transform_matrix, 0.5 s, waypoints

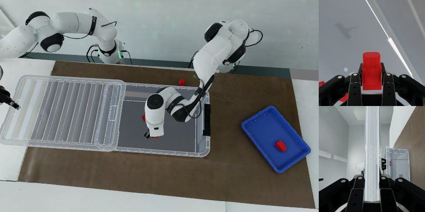R 573 -751 207, 47 87 11, 2 12 -99, 15. L 629 -28 108, 10 -3 -99, 83 -54 10, 31. Camera 979 30 1286, -40 -3 -92, -8 100 0
right matrix: 0.881 0.018 0.473 0.573 -0.472 0.116 0.874 -0.751 -0.039 -0.993 0.110 0.207; gripper: 0.015
left matrix: 0.544 0.832 0.105 0.629 0.838 -0.544 -0.030 -0.028 0.032 0.104 -0.994 0.108; gripper: 0.031

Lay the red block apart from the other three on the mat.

right gripper: 0.001
left matrix: 0.542 0.838 0.062 0.623 0.840 -0.540 -0.049 -0.033 -0.008 0.078 -0.997 0.108; gripper: 0.000
